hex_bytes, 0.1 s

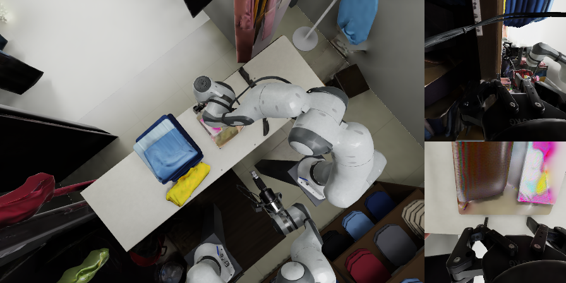R -38 1126 282, 0 100 0, -74 0 -67, 87. L 215 1121 -85, -53 0 85, 0 -100 0, 38. Camera 1129, 0 100 7, 100 0 0

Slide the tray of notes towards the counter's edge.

8037FF81D80080080000F8008008008008008008DE
